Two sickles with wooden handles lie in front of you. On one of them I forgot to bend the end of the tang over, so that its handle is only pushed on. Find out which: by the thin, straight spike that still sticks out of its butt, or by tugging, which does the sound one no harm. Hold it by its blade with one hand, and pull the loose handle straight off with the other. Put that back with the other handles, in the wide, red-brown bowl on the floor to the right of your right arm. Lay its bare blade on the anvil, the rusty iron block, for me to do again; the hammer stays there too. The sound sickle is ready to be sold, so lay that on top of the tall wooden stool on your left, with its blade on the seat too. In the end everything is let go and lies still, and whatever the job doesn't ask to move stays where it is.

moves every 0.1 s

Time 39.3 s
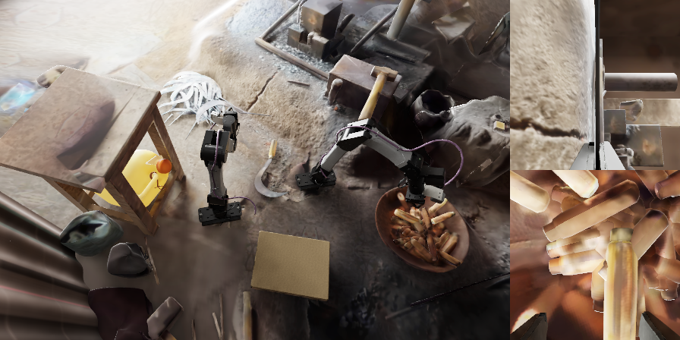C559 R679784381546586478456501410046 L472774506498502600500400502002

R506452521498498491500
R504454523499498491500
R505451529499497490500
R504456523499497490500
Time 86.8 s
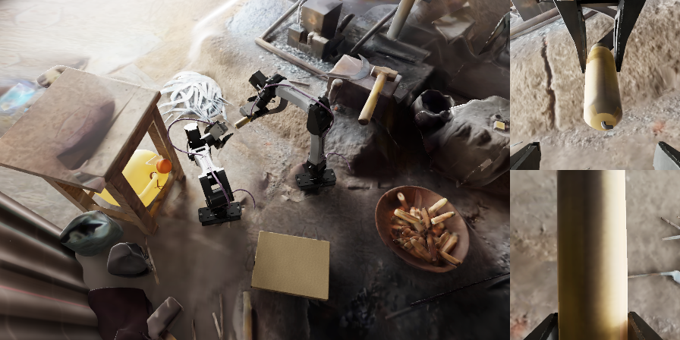C559 R495768482450586494437468571032 L472762461570517570563533429058

R499494500
R500496500
R501496500
R501497500
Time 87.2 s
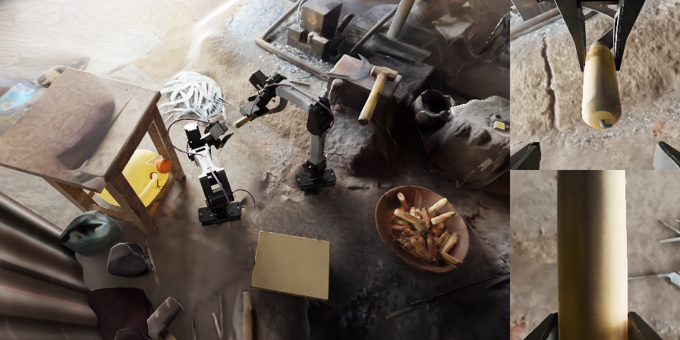C559 R495767482449586494437468571032 L472762461570517570563532429058

R501498501
hold
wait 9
L502501502
L504501504
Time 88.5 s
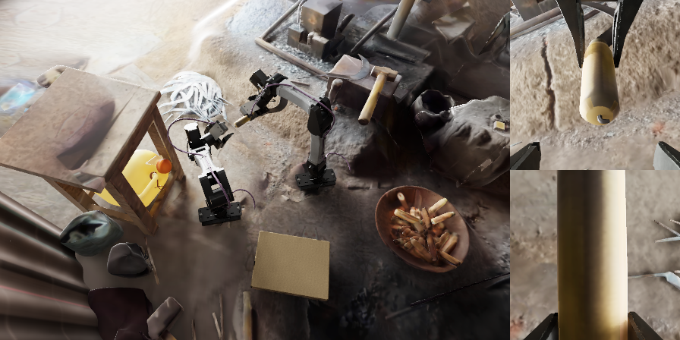C559 R495766482448586495437466570032 L473762461570517570563532429058

L509503509
L513505514
L516506519
L517507521
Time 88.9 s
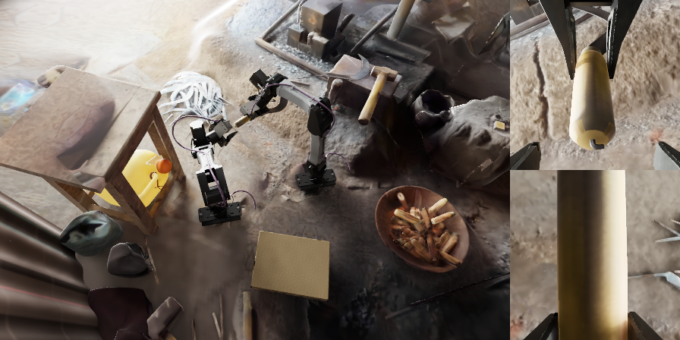C559 R495766482448586495437466570032 L478763464572517568561532427058

L516506522500497501500
L513505522500496501500
L510503520501496501500
L505499516502496501500
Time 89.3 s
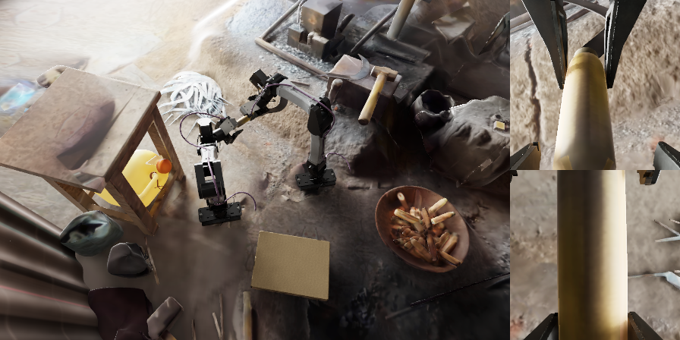C559 R495766482448586495437466570031 L484766470571519567561531427058

L504498513502497501500
L504497512502497501500
L505499511
L505500510
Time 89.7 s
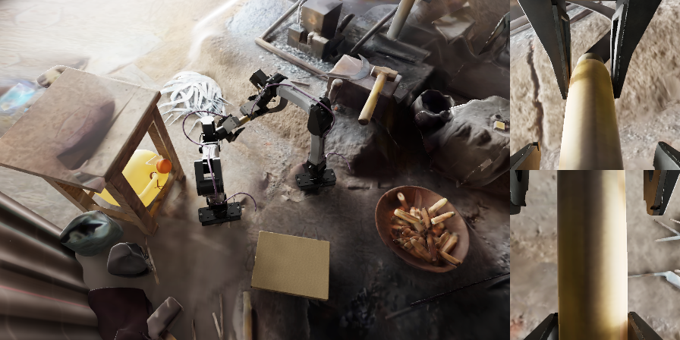C559 R495766482449586495437466570031 L486766472571519568561532428058

L504500509
L504499509
L504499509
L502499508502498500460
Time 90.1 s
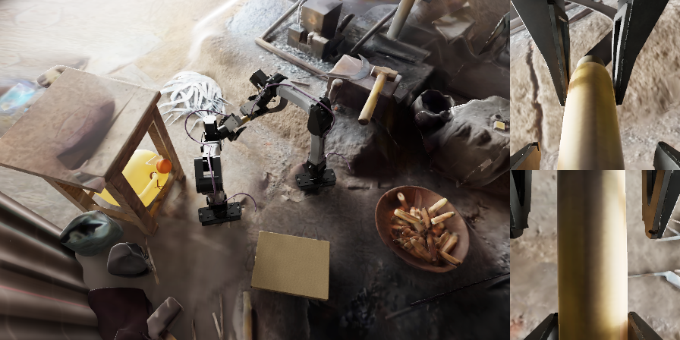C559 R495766482449586495437466570031 L487766474570519568561532428049

L500499506502498500460
L499498504502498500461
L500498502501499500469
L500498502501499500469
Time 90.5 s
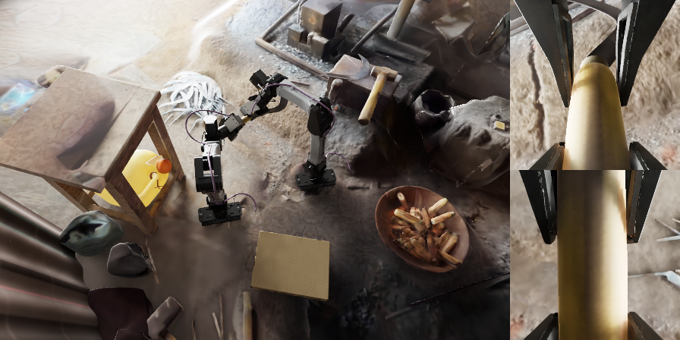C559 R495766482449586495437467570031 L487766475570519569562532428032

L500498502501499500469
L500498502
L500498502
L500498502
L500498501
L500498501
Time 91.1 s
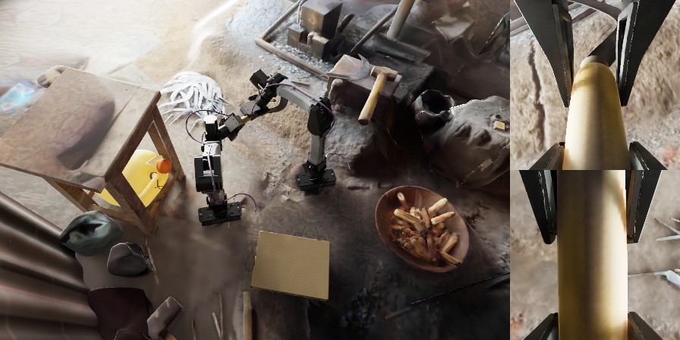C559 R496766482449586495437466570031 L487766475570519569562533429032

hold
L500498501
L499498501
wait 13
R499500500500500500528
R499500500500500500527
R500500500500500500524
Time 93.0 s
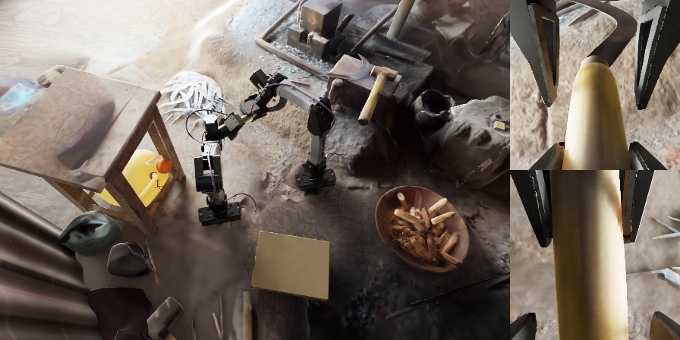C559 R495766483448585496440466572057 L487766476569519570563532430032

R502501498 L502500498
R503501497501497499500 L502502497
R503501497501497499500 L502502498
R506495498500497498500 L501502498
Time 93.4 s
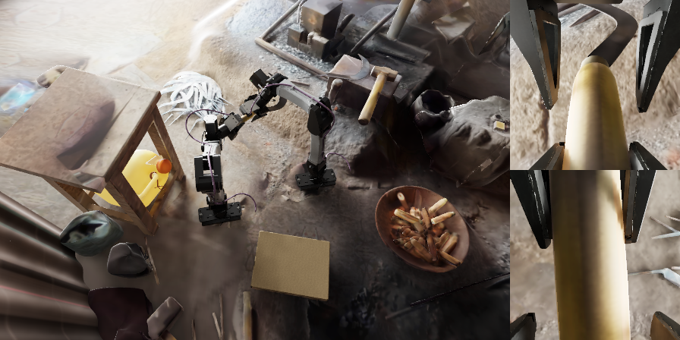C559 R495766483448585496439466572058 L487765476569518570563532430032

R509489498 L501502498
R514477499 L501502498
R518467500 L502502498
R526464503501502501500 L502502498
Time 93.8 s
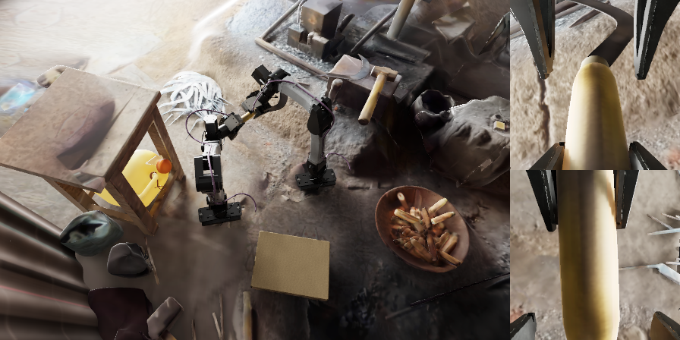C559 R498760484448585497439465571058 L487765476569518570563533430032

R532466503501504500500 L501502498
R531473501500504500500 L501502498
R534470503503507501500 L499500499
R537468506505510503500 L498498500
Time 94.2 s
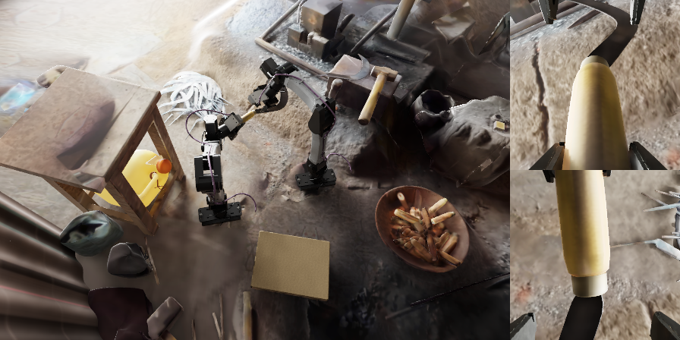C559 R507754488449586501444466576058 L487765476569518570562533429032

R540468508507512503500 L498496501499499500490
R542471510508515503500 L496489504500498500490
R543476511508517502500 L493481507501496500490
R538483510506516501500 L492478508502496500490
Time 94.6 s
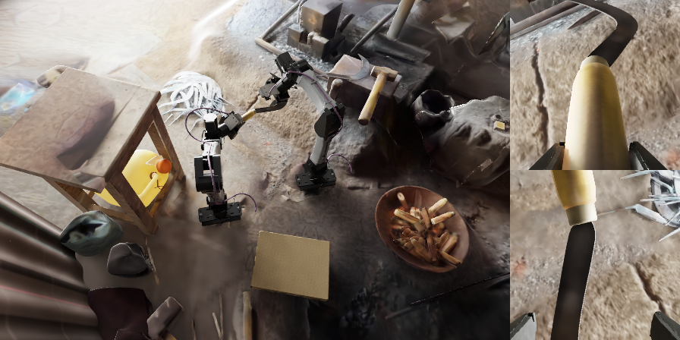C559 R519747492447584514458459581058 L487763477569518570562533429032

R539484511507518501500 L487471510503494500490
R540484511507519501500 L484465510503492500490
R537485510507517501500 L484465509502492499490
R534483509508516502500 L483460508503491499490
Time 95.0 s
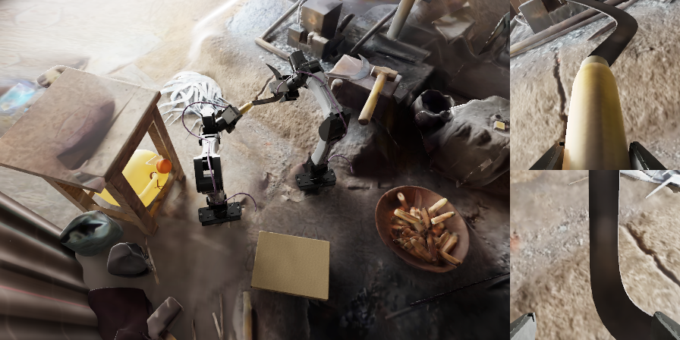C559 R531744496450582527473456585058 L484755480566516573565536433032

R532484507509516502500 L482458506502490498490
R530486506508515501500 L482460506501490498490
R527486505508514501500 L481457503501489498490
R524486505508512501500 L480455501501489498490
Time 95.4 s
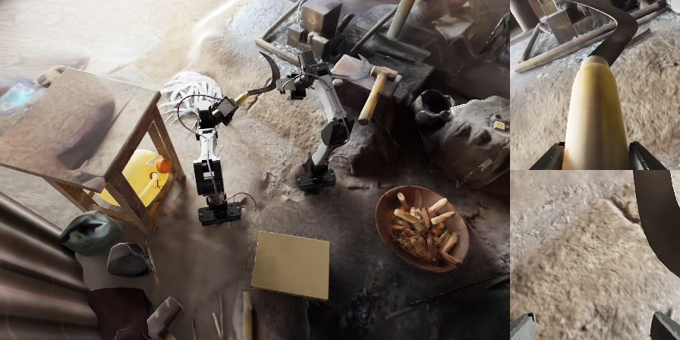C559 R540741497453580537485451586058 L479742482562513578569538439032

R521489504506510501500 L481459500501489498490
R516490503506508500500 L481457498501489498490
R512491502505507500500 L480458496501489498490
R509491501505505500500 L481460496501489498490
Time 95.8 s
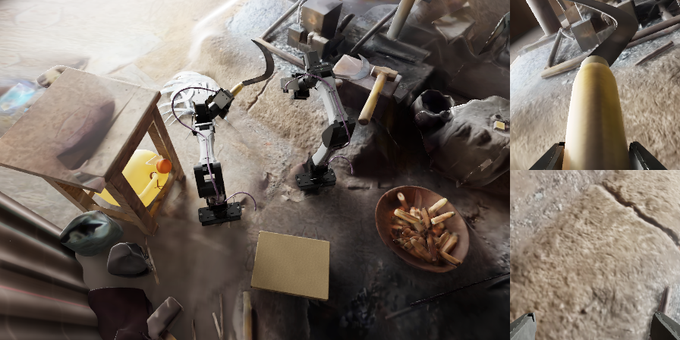C559 R544740498456579542491450586058 L475730482556510583574540446032

R507491501505504500500 L479458494501488497490
R506492501505503500500 L479457492501488497490
R505492501504503500500 L480462492500488497490
R505493501504503500500 L479461490501487496490
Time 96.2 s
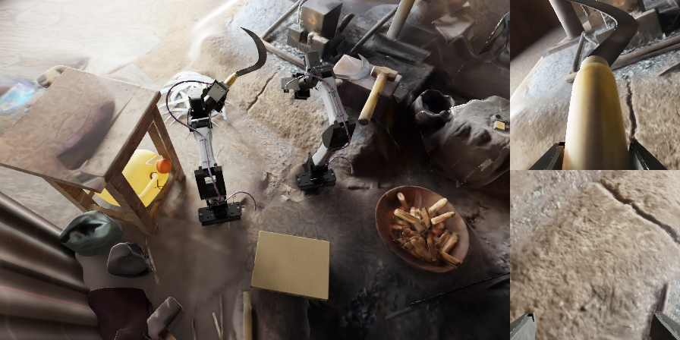C559 R544740498456579543492449586058 L470717481548507587579540453032

R504492501504503500500 L478461488500487496490
R503493501504502500500 L479466489500487496490
R502495500503501500500 L476464488500486496490
R501498501 L475464486500485495490
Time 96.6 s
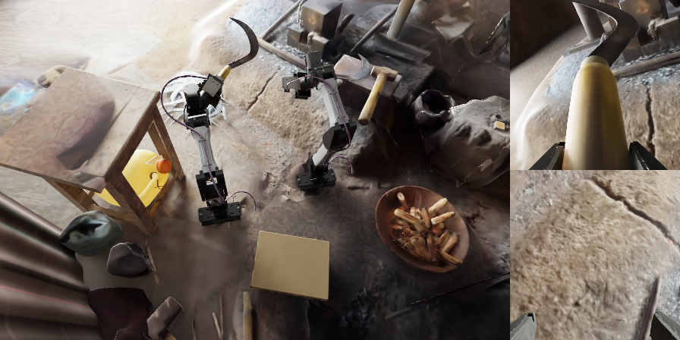C559 R545738498457577546494446584058 L465707478540505591583539461032

L477470488500487495490
L475468486500485495490
L474468484500484494490
L477473486499486494490
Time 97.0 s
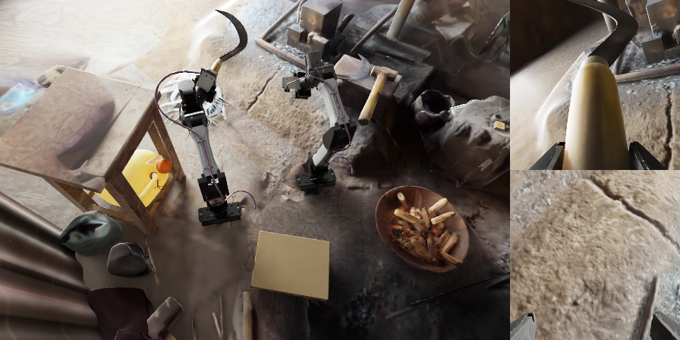C559 R545738498457577547494446584058 L458697475530503595588537471032

L474472485500484494490
L471473484499482493490
L475479487499484494490
L471477486499483493490
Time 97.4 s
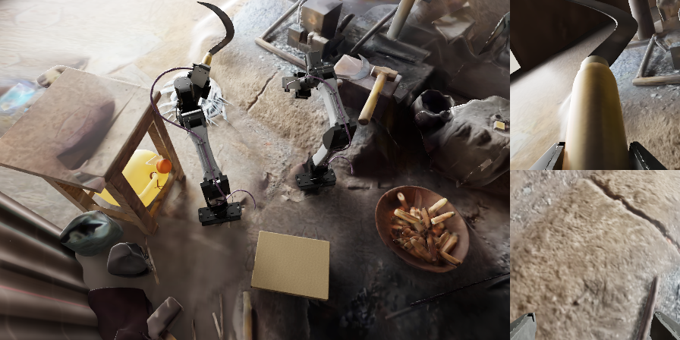C559 R545738498457577547494446584058 L452688470518500598592534483032

L467480486498481491490
L471486490498484492490
L468486488498482491490
L464488487498480490490
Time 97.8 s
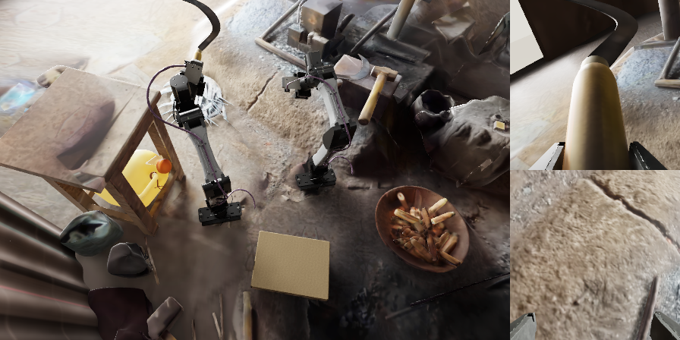C559 R545738498457577547494446584058 L445681466505500600596529496032

L469491490498483492490
L466489485499481492490
L464489482499479491490
L466490484499481491490
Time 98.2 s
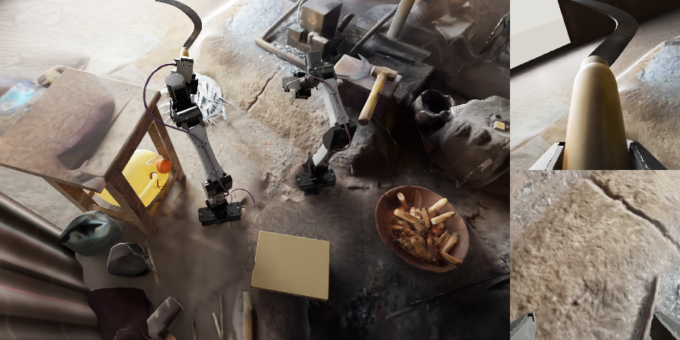C559 R545738498457577547494446584058 L437677461488501599597524511032

L463491480500479491490
L461493477500478491490
L464496480500480492490
L463495477501479492490
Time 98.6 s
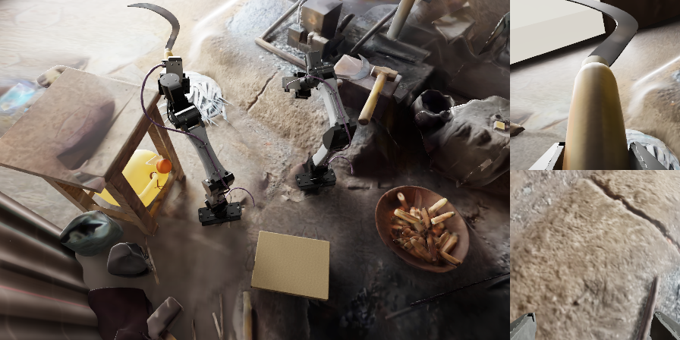C559 R545738498457577547494446584058 L427673455471501596594518528032

L462496475501478492490
L466497477501480493490
L465497474502479494490
L464498471502479493490
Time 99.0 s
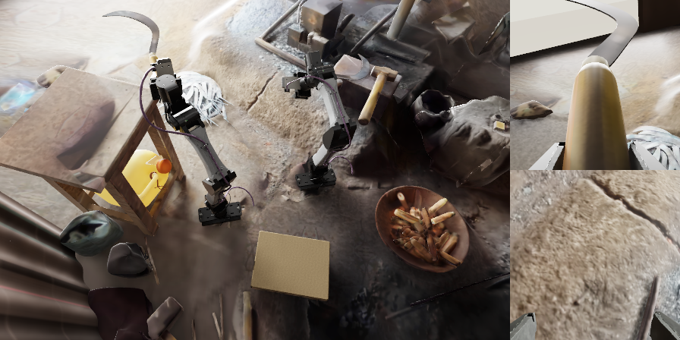C559 R545738498457577547494446584058 L418672448455503589588513545032

L467498473502480494490
L467497469502479495490
L467499467502479495490
L469500470502481496490
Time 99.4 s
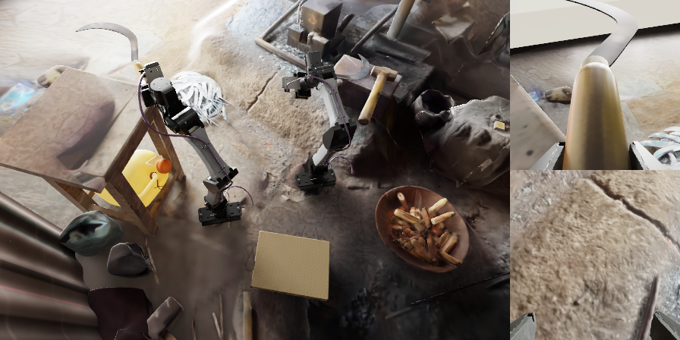C559 R545738498457577547494446584058 L408672438438504579579509561032

L469501468502480496490
L469502466502479496490
L472501468503481496490
L472500465503480497490
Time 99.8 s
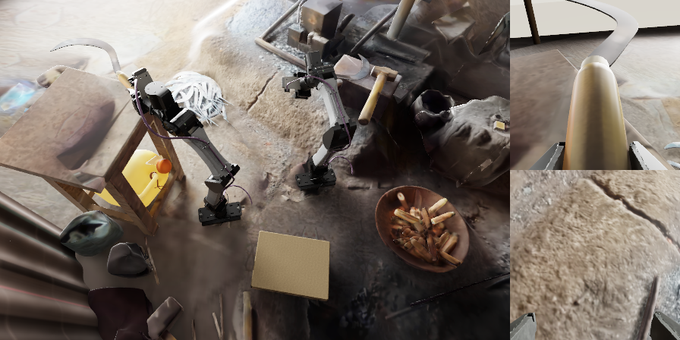C559 R545738498457577547494446584058 L400673429426506566567506574032

L473500462503479497490
L476499465503481498490
L478499462503480498490
L480499463503481498490
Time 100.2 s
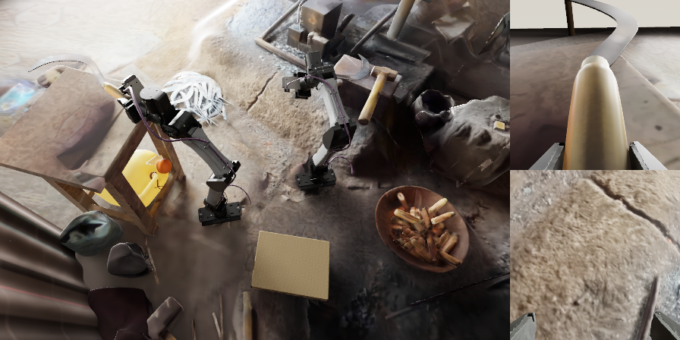C559 R545738498457577547494446584058 L393674418415508553553504585032

L482499463503482498490
L487498473503486499490
L490499477503488499490
L491499479502489500490
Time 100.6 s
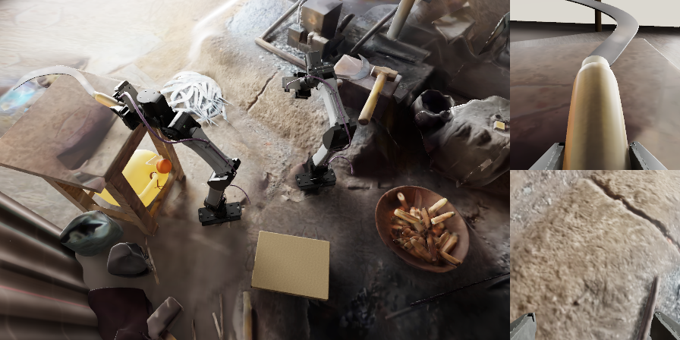C559 R545738498457577547494446584058 L390674411410509542542502591032

L491499478502489500490
L492499480502490500490
L493499482502491500490
L494499483502491500490
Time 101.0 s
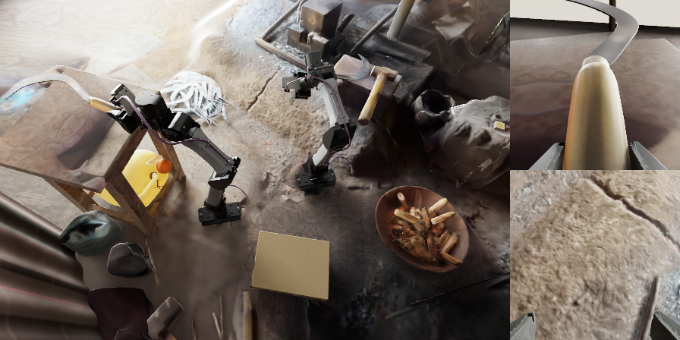C559 R545738498457577547494446584058 L388674406407509536536502593032

L494499484502492500490
L495499484502492500490
L495499484502492500490
L496499488502493500490
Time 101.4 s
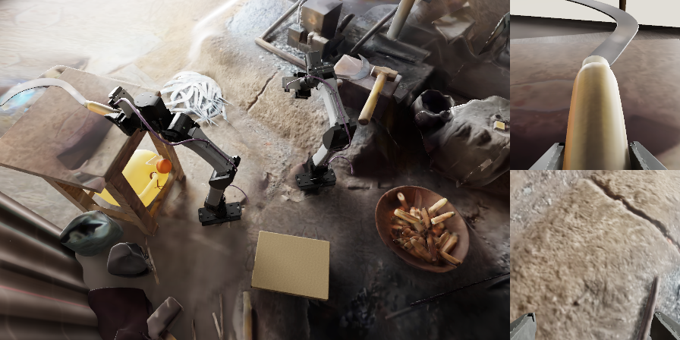C559 R545738498457577547494446584058 L387674403406509532532501595032

L497499491502494500490
L497499492502495500490
L498499493502495500490
L498498494501496500490
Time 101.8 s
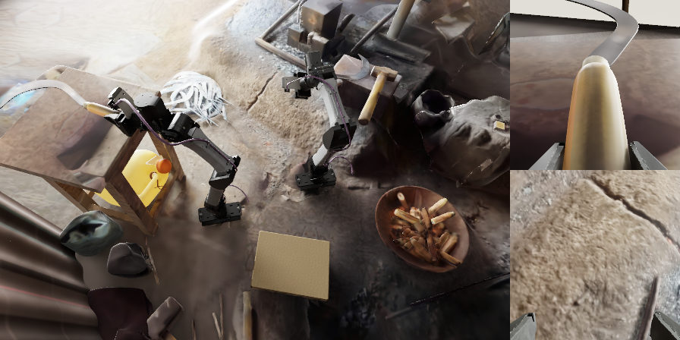C559 R545738498457577547494446584058 L387674402405509531531501595032

L498498494501496500490
L498498494501496501490
L499498496
L499498498
